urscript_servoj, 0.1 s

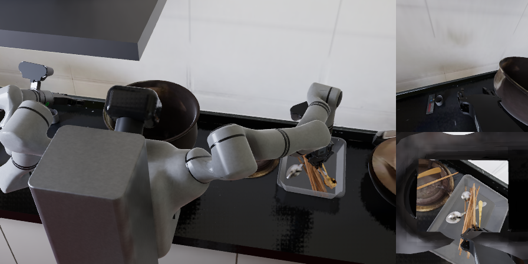R joints 41 80 -83 -35 -135 -79 133, 409 -486 52, 14 -9 -99, 46 -88 14, 5. L joints -11 -114 43 113 130 92 -152, 422 335 202, 77 -20 -61, -25 -97 0, 66. Camera -746 -289 1234, 72 13 -68, 17 -98 0
servoj([0.7117, 1.4039, -1.4498, -0.6099, -2.3607, -1.3819, 2.3182]) # right
rq_move(234) # right
servoj([-0.1929, -1.9827, 0.7491, 1.9807, 2.2735, 1.5999, -2.6561]) # left
rq_move(0) # left

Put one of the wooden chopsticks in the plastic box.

servoj([0.7231, 1.4266, -1.4542, -0.5494, -2.3652, -1.3301, 2.2922]) # right
rq_move(255) # right
